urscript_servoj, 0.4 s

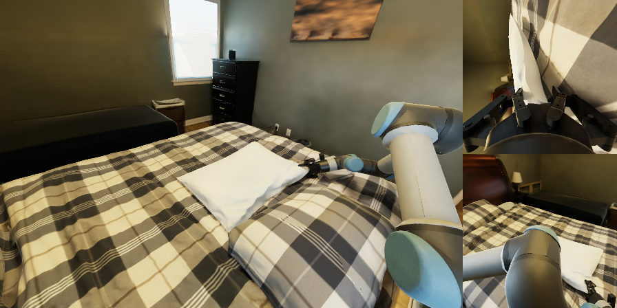R joints -241 -25 76 -116 -27 -28, 635 -423 31, 69 60 -41, -31 -27 -91, 61. Camera 261 488 644, 65 -57 -51, -64 -77 5
servoj([-4.2114, -0.4295, 1.3205, -2.0187, -0.4673, -0.4915])
rq_move(71)

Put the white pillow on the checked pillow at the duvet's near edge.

servoj([-4.2084, -0.4305, 1.3296, -2.0309, -0.4641, -0.4864])
rq_move(240)
